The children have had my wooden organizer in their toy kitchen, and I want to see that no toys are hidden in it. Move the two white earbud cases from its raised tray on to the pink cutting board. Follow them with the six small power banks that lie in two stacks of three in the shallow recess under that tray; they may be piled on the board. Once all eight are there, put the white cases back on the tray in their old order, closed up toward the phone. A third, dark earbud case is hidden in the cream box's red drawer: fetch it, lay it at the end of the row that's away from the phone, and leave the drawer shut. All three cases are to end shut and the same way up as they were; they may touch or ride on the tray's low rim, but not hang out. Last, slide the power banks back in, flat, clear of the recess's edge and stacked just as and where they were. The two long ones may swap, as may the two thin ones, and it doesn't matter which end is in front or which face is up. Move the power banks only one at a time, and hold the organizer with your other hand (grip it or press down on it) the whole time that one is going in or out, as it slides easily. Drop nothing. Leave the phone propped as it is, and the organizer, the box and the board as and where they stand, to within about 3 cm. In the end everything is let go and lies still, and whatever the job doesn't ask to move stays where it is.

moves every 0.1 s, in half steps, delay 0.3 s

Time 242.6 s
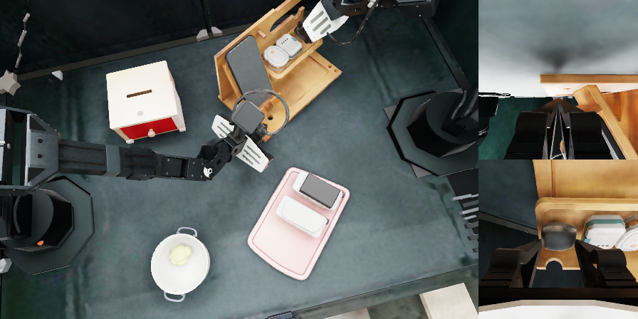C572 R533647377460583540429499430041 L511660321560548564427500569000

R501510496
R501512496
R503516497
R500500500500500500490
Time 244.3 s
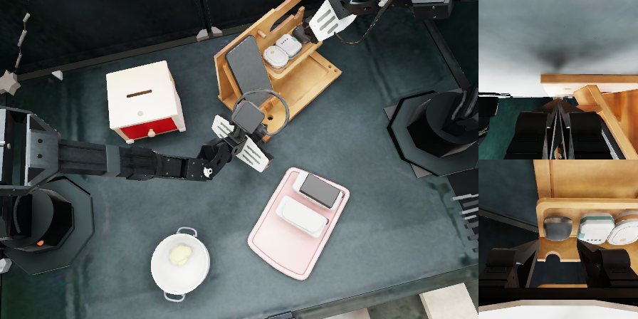C572 R536642372459582540428499430048 L511660321560548564427500569000

R490500417
R489500421499494498500
R494502418499494498500
R498502417499496498500
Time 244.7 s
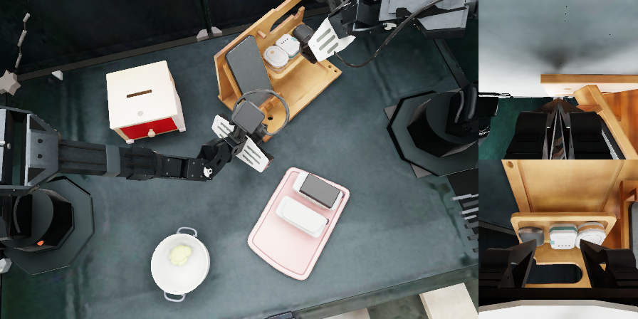C572 R533641358459583539429497430054 L511660321560548564427500569000

R502502420
R508504420499492498500
R516506420497492495500
R518506422497492497500
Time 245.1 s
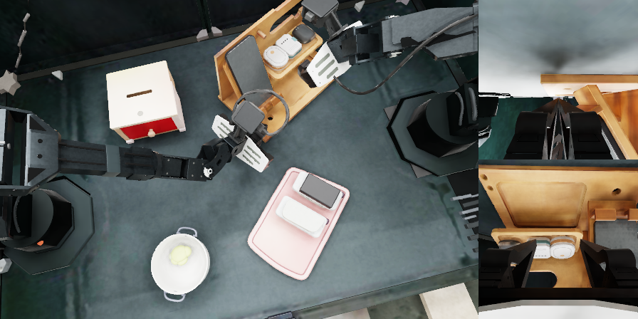C572 R532641344459584537430497429054 L511660321560548564427500569000

R520508421497492495500
R521506419497492495500
R522506423497494495500
R514502421497494497500
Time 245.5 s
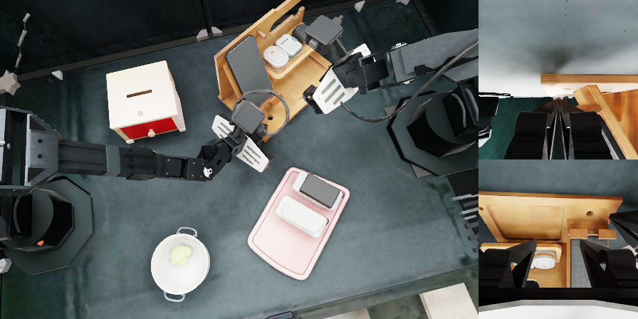C572 R534642330460585533433497426054 L511660321560548564427500569000

R506498419496494499500
R499494415496492499500
R495492414497492497500
R496492412497492495500
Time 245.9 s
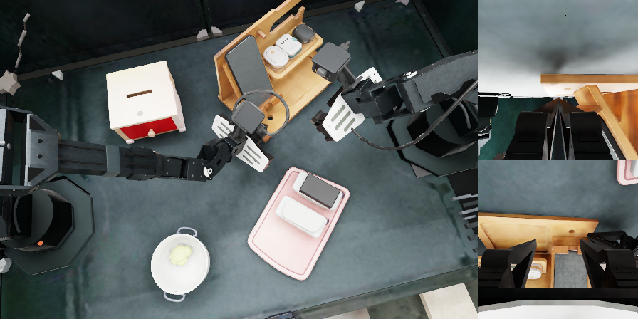C572 R537643317461587530435497424054 L511660321560548564427500569000

R495492416497492495500
R490490417495492495500
R486488416495492497500
R485488420495492497500
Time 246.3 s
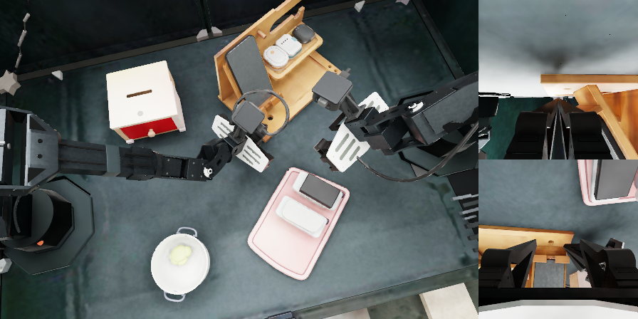C572 R537642302462589526438497421054 L511660321560548564427500569000

R484488417495490497500
R482486417495492495500
R483486421495492495500
R485494428497492495500
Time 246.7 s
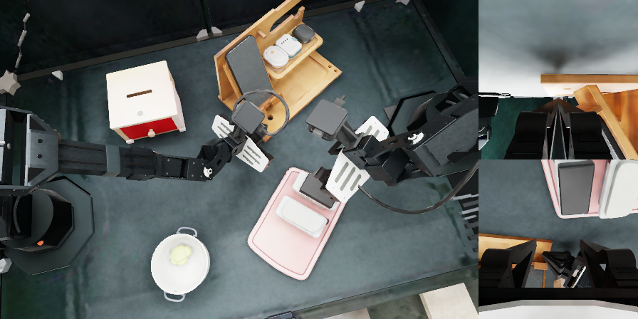C572 R535640288464591522442496418054 L511660321560548564427500569000

R488502435497492495500
R490506444499492496500
R491504452499492498500
R494502466499494498500
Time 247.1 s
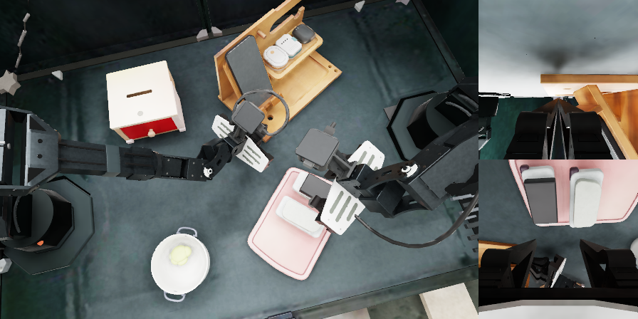C572 R532640276466592518445496417054 L511660321560548564427500569000

R494504476
R494508482
R496510483
R496506483
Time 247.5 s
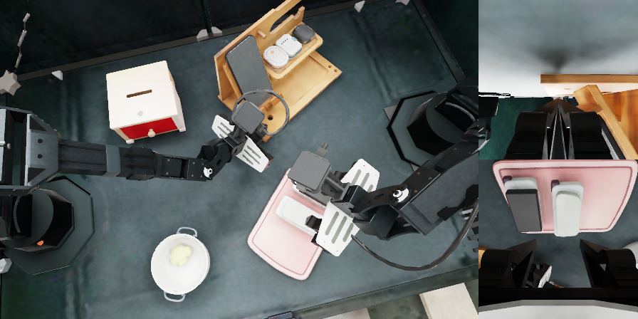C572 R531641269468593517447497415054 L511660321560548564427500569000

R496504484
R495504486
R495504486
R495502486
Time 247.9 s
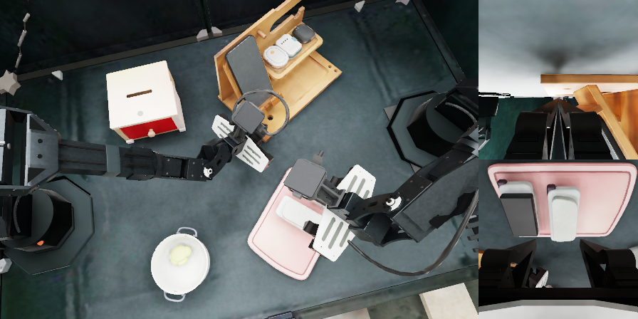C572 R530644268469594517448498415054 L511660321560548564427500569000

R495496488
R496494491
R498494491
R500494494
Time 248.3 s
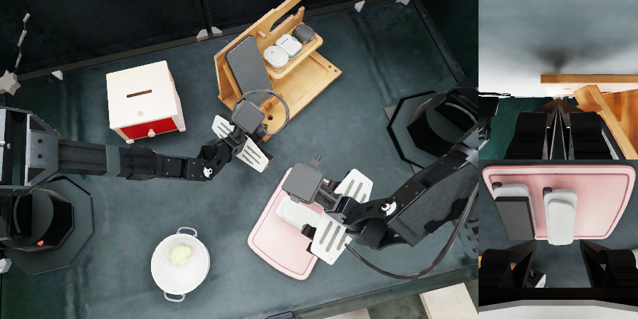C572 R530646267469594517448498415054 L511660321560548564427500569000

R500492494
R499494496
R500494494
R499494498
R499496498
hold
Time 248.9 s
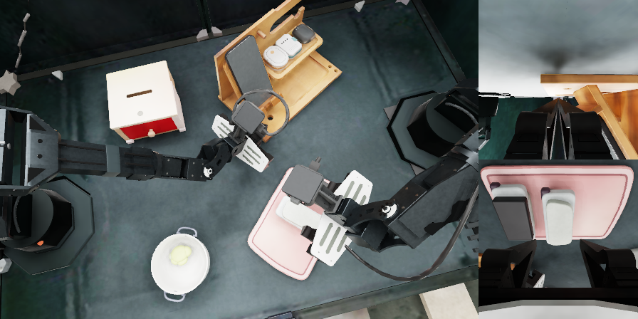C572 R530646266469594517448498415054 L511660321560548564427500569000

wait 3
L496508499
L494510499500502502500
L492516498
L486524498
L485526500
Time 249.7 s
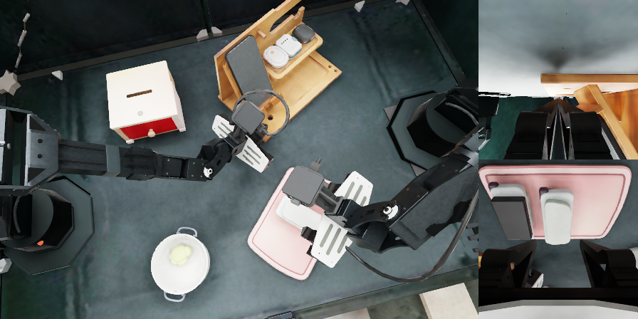C572 R530645266468593516448497415054 L511660321561548564428500569000

L485530500
L487532503499500506500
L487532503499498506500
L489530503
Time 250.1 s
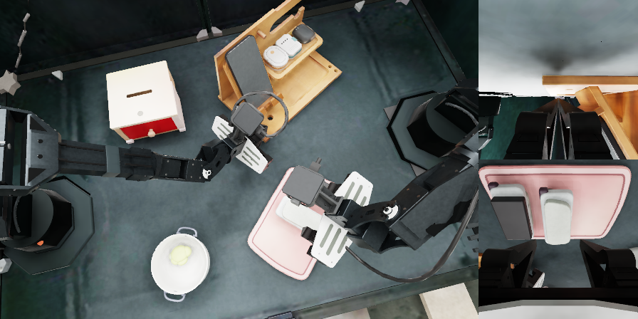C572 R530645266468593516448497415054 L511661321562547563428500570000

L489530503
L491528504
L491528502
L489532501
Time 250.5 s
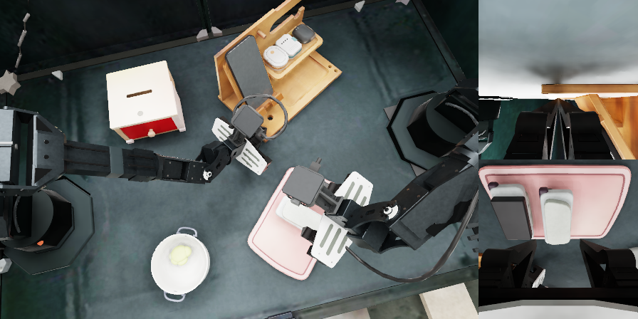C572 R530645266468593516448497415054 L511663321561548563428500570000

L500500500500500500500
L500500500
hold
hold
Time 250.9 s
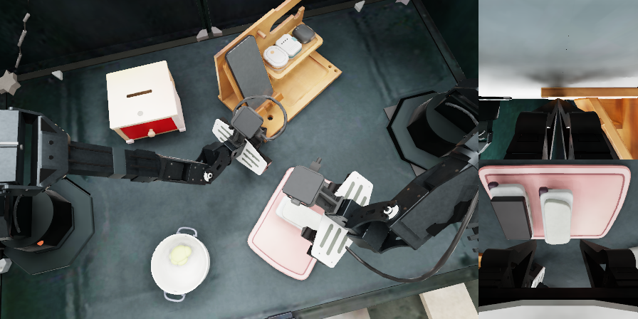C572 R529645265468593516448497415054 L511664321561547564428500570000

hold
L498506500
L500504500
L498506500
L498506500
L498518500
L498522500
L498518500
L496522499
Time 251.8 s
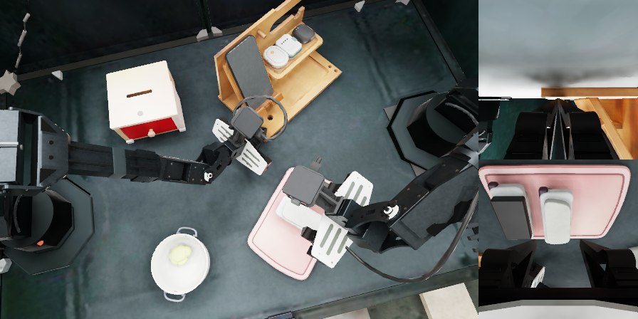C572 R529645265468593516448497415054 L511664321561547563428500570000

L496526499
L496526499
L494528499
L494530499
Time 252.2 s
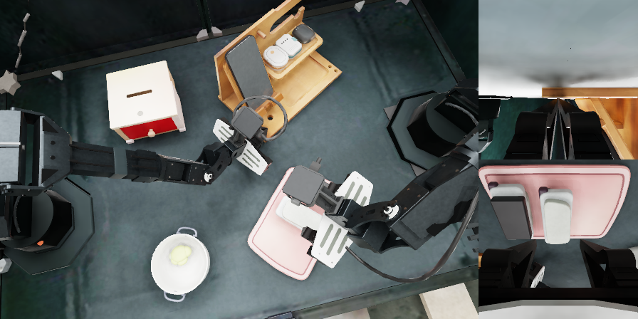C572 R529645265468593516448497415054 L511664321562546564428500570000

L492532498
L492532498
L492532498
L492532498
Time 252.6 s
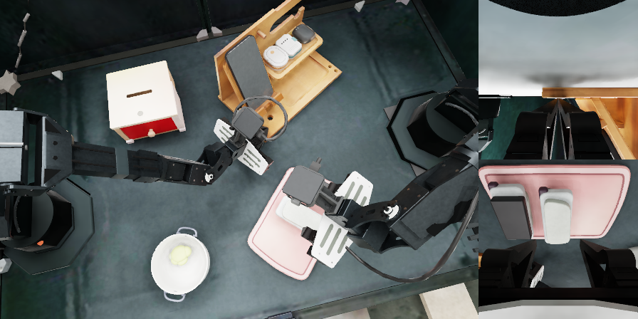C572 R529645265468593516448497415054 L512664321562545564428500570000

L490534498
L488536497497500505500
R503516503 L488536497497500505500
R506532508502500499500 L488538497497500505500
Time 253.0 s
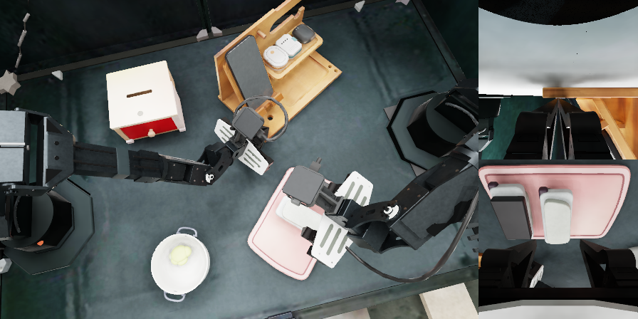C572 R529645265468593516448497415054 L512664321563544564428500570000

R510538509 L486540497496498507500
R507540506 L486542497496498507500
R503540503 L486542498496498509500
R500538500502498499500 L486538497496500507500
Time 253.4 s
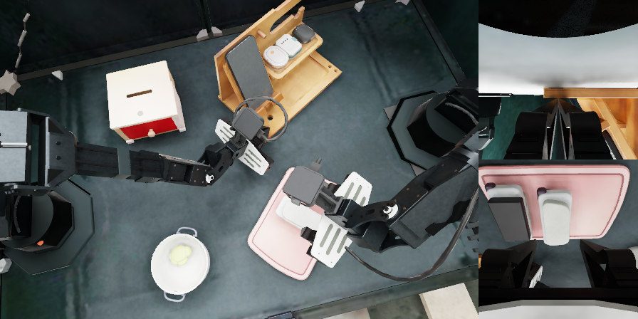C572 R529646265467593515448496415054 L513664321563543564429501570000

R502534500 L486538497496500507500
R505530503 L486540497496500509500
R507530506 L484542496494498509500
R509532506503500495500 L484542496494498509500
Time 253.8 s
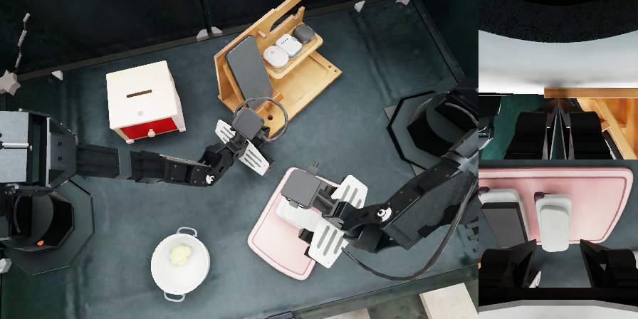C572 R529650265466593515448495414054 L513664321563543564429501570000

R507532506 L486540497494500509500
R506530508 L484542498496500509500
R508526508 L484542498496498509500
R508520510505500497500 L484542496496500509500
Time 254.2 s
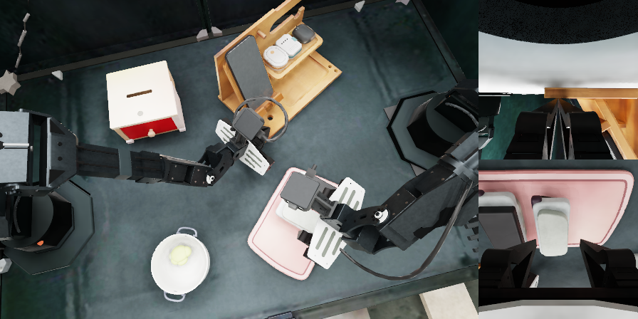C572 R528652264466593514449495414054 L513664321563543564428501570000

R508518510505500497500 L484540498496500509500
R506518508 L484542498496500509500
R509518506503500495500 L484544496494500509500
R507512506 L484544496494500509500
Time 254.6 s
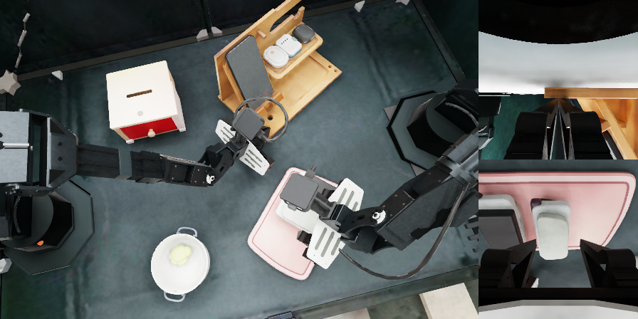C572 R528654264466593515449495414054 L513664321563543564428501570000

R503508503 L484542496494498509500
R503506503 L482544497496498509500
L484542496496498509500
L484542496494498509500
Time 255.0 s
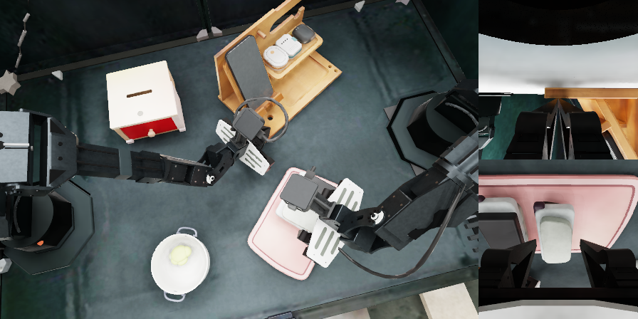C572 R529655265467593516449496414054 L513664321564543564429501570000

L484542498494498509500
L484544496496500509500
R500500500500500500473 L484542498496500509500
R500500500500500500473 L483544496496500509500
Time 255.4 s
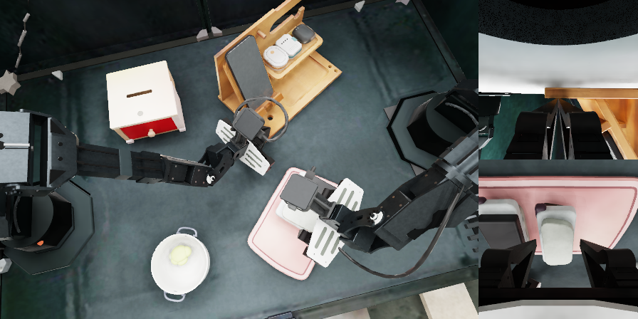C572 R529656265468593516449497414054 L513664321563543565428501570000

R498498501500500500485 L484542498496500509500
R500500500500500500490 L482542497496500509500
R500498500500500500490 L482542497496498509500
R498498501500500500490 L482542497494498509500
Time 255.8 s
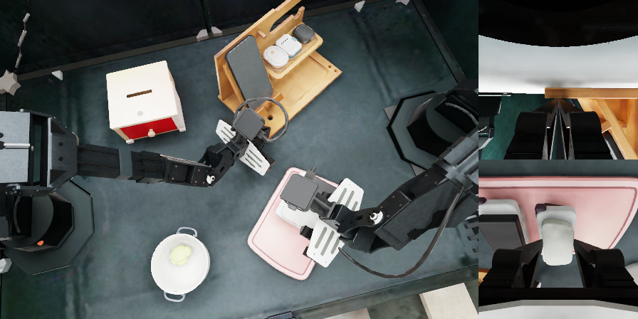C572 R530656265468593516449497414038 L513664321564542564429501570000

L482544497494498509500
L482544497494498509500
L482546497494498509500
L482546497494498509500
L482546497494498509500
L482544497496500509500
L482544497496500509500
L482546497496498509500
R497468495497500503490 L482548497494498509500
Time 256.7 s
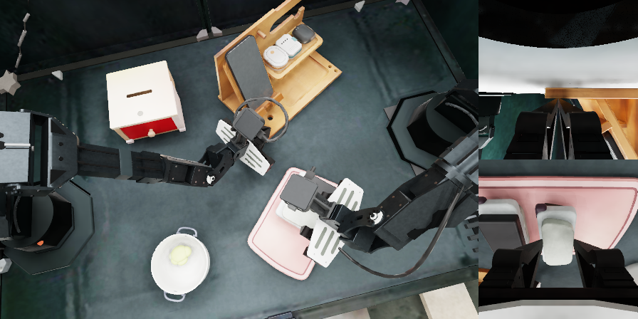C572 R530656265468593516449497414038 L513664321564542564429501570000

R494434492497500505490 L482546497494498509500
R509436521497504505490 L482546497493498511500
R523452547497506503490 L482544497493498511500
R536474563500508502490 L480546497493498511500
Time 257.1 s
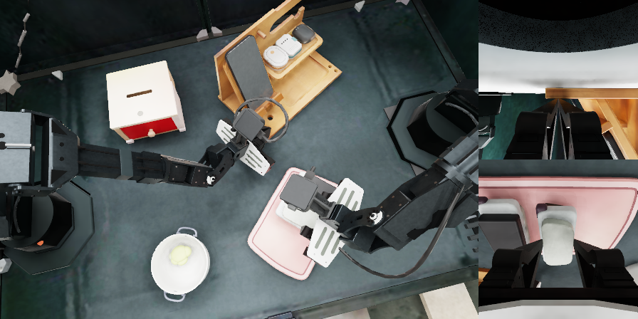C572 R530654265468593516449498414038 L513664321564542565429501570000

R539488574502508500490 L483544496494500509500
R542496577502508500490 L482544497496500509500
R539498574500508502490 L482544497495500511500
R537500573500510502490 L482544497493498511500
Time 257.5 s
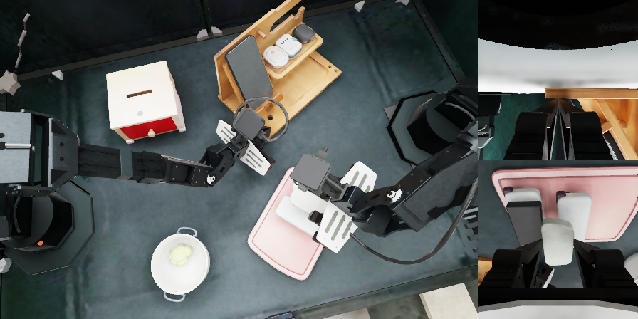C572 R534648272468593516446497416038 L513664321564542565428501570000

R537502575500508502490 L480546497494498509500
R533504572501508502490 L480546497494498509500
R530510576501508502490 L480546497495500511500
R525512579501508502490 L482544497496500509500
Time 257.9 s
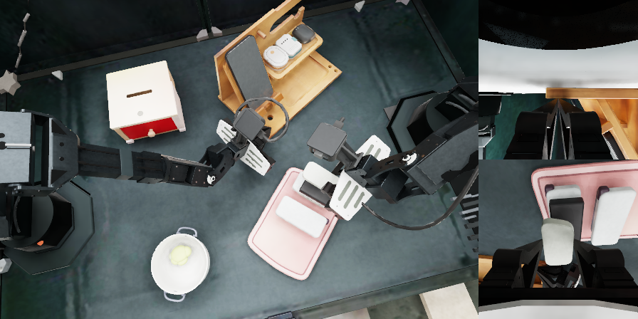C572 R540648285470594518442497419038 L514664321564542564429501570000

R521512578501508502490 L482546497495500511500
R515518578502508500490 L480544497495498511500
R511522579502506500490 L480546497493498511500
R507522578502508500490 L480546497494498509500
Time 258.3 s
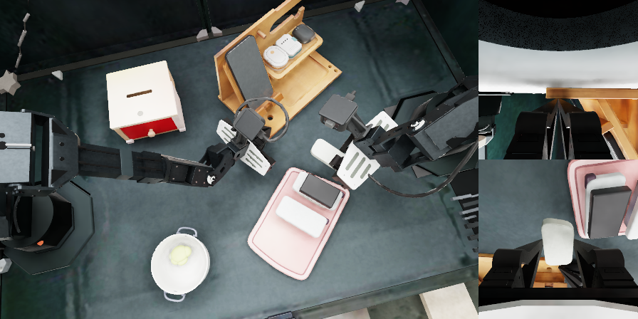C572 R545650298470593520438496422038 L514664321564542564429501570000

R503526579502508500490 L480546499494498509500
R497530578502508500490 L480546497496498509500
R495532577502508499490 L480546497495500511500
R495532577502508499490 L480546497495500511500
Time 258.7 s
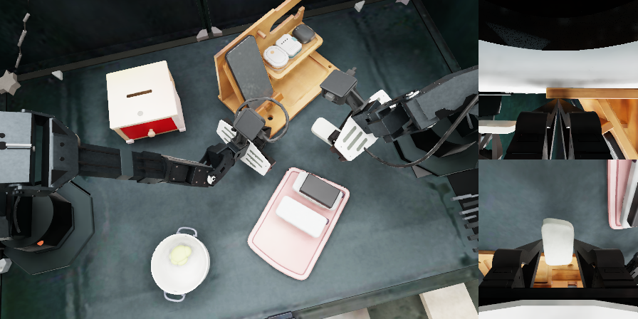C572 R547653311470593521434496425038 L514664321564542564429501570000

R495532577502506499490 L480546497493498511500
R495532575500506498490 L482544497494498509500
R501526577 L480546497493500511500
R506522580500504498490 L480546497495500511500
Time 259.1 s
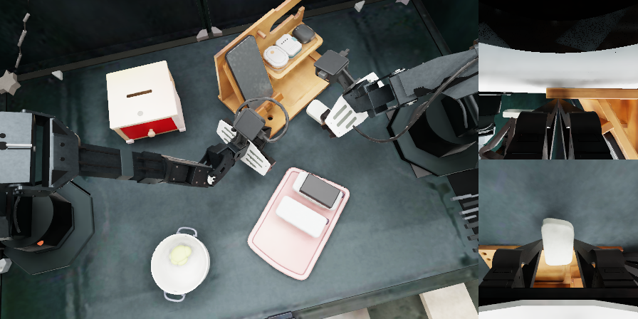C572 R545657324471593524430496428038 L514664321564542565429501570000

R509516562 L480548497495500511500
R507508562 L480548499493498511500
R504500565502500500490 L480546499494498509500
R501498552 L480546497496498509500
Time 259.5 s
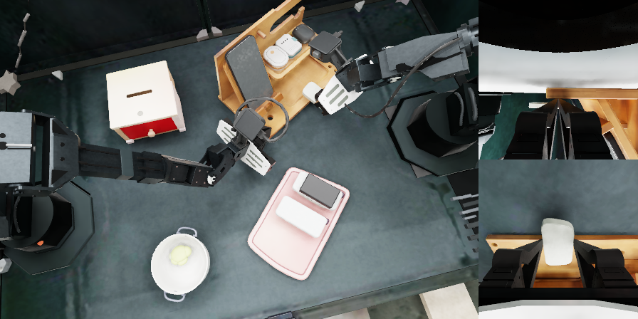C572 R544660338471592525429497430038 L514664321564542565429501570000

R494498554 L480546499495498511500
R488498557 L480548497495500511500
R492500549 L480546497493500511500
R481498541 L480546497493500511500
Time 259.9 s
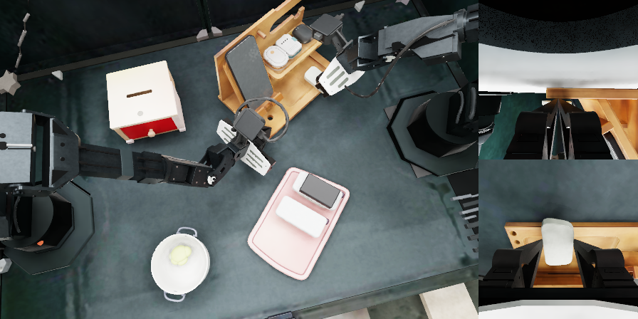C572 R546660349472592526429498430038 L514664321564542565428501570000

R473500532 L480548497493500511500
R471500532 L480546497495500511500
R479508526 L480546497495498511500
R483514516 L480546497493498511500
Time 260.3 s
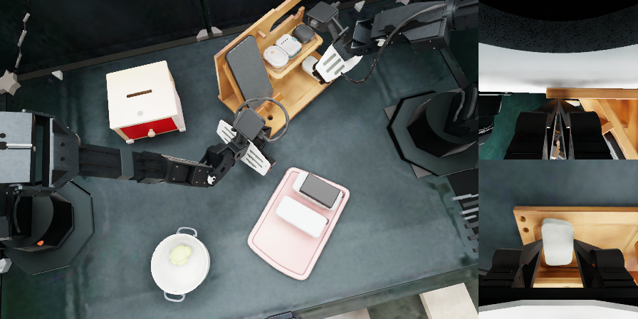C572 R544660356472592526429498430038 L514664321564542564429501570000

R487514511500500500490 L480546499494498509500
R489512510 L480548499493498511500
R492506508 L480546499495498511500
R493508504 L478548498493498511500
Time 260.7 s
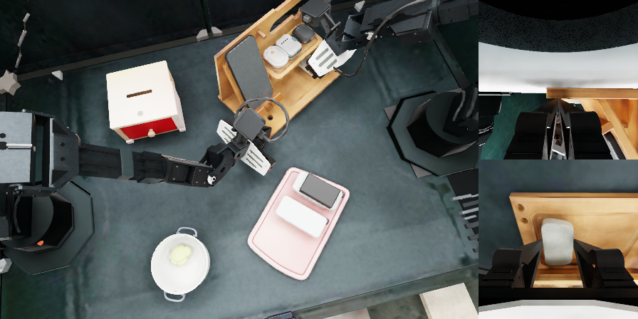C572 R541662360472593526428498430038 L514664321564542564429501570000

R493508504 L478548497493498511500
R493512502 L480548499493498511500
R496514501 L480548499493498511500
R500510502 L480548497495500511500
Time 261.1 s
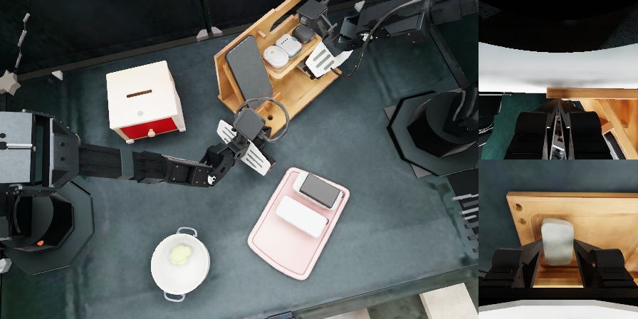C572 R541664361473593526429498430038 L514664321564542564429501570000

R500506498 L478548497495498511500
R502504499 L480548497493498511500
R502504499 L480548497493500511500
R502504499 L478550498493498511500
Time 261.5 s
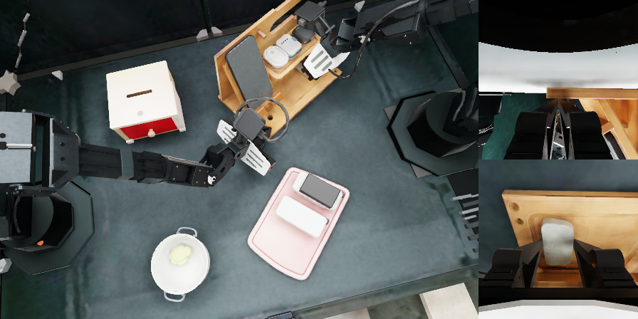C572 R540665362472592526429498429038 L514664321564542564429501570000

R502504499 L480548497495498511500
R502504499 L480548497495498511500
R502504499 L480548499493498511500
L478550497493498511500
L478548497493498511500
R500502498498500500517 L478550497495500511500
